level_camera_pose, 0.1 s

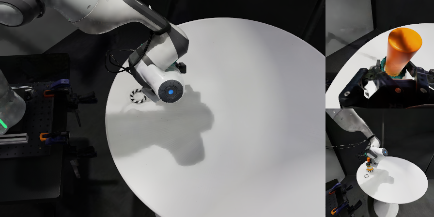R 0 1105 846, -6 64 76, 100 3 6, 65. Camera 1210, 0 86 51, 100 0 0
R500776461494564576600503506065

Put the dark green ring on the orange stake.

R500779462495565576600500507088
